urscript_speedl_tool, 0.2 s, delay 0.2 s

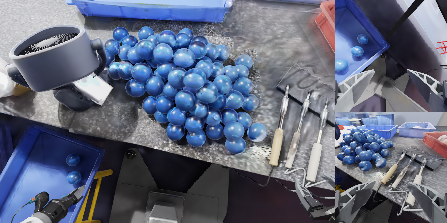R 410 652 -17, -21 58 79, 97 4 22, 79. L -350 859 -60, 24 83 51, 80 -47 38, 78. Camera 771, -1 96 28, 100 1 0

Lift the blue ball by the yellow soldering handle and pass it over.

speedl(in_tool([0.000, 0.000, 0.000, 0.00, 0.00, 0.00]), a=5) # right
rq_move(0) # right
speedl(in_tool([0.010, 0.240, -0.008, -0.61, -0.06, 0.27]), a=5) # left
rq_move(0) # left
